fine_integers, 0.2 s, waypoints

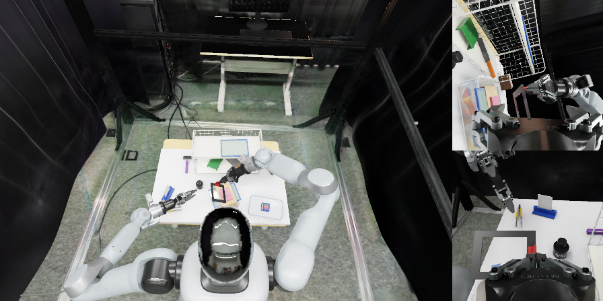R 501 34 164, -14 76 -64, 99 14 -5, 4. L 425 151 197, 50 -86 -5, -18 -17 97, 101. Camera -140 5 1406, 57 0 -82, 1 -100 1
50137,3400,16439,-15678,-17621,-6794,378,42467,15124,19658,16409,2314,5910,10068

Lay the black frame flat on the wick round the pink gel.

51544,2363,14491,-16094,-20797,-4795,0,42810,17249,18227,17775,-812,6728,10100
